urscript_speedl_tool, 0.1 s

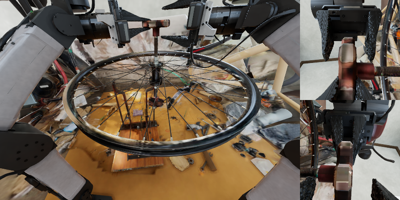R 47 -40 347, -98 -3 20, 0 -99 -13, 62. L -9 -41 353, 99 -2 13, 0 99 14, 16. Camera 556, -2 52 85, 100 4 0

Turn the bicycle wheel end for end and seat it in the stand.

speedl(in_tool([0.000, -0.003, 0.000, 0.00, 0.00, 0.00]), a=5) # right
rq_move(197) # right
speedl(in_tool([0.006, -0.001, 0.005, 0.00, 0.00, 0.00]), a=5) # left
rq_move(255) # left
